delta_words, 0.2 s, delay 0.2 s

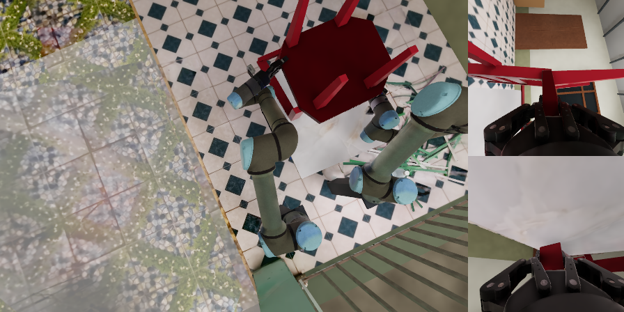R 712 1155 514, 4 54 84, -100 0 5, 47. L 237 1002 552, 78 -8 63, -3 -100 -9, 32. Camera 1197, 0 99 10, 100 0 0

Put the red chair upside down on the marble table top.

R right 1 down 3 away 1 tipaway 0 close 41 L right 1 down 4 away 1 tipright 1 close 32
